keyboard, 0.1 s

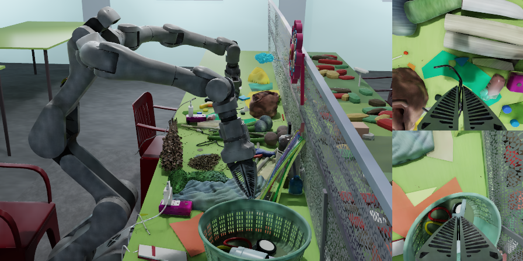R 168 661 1241, 28 93 -23, 89 -34 -30, 3. L 200 732 2421, 4 97 24, -99 6 -12, 7. Camera 827, 0 34 94, 100 0 0

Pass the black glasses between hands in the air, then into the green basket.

R> d3 f18 s21 i1 e3 l1 x3 L> d3 r4 x7
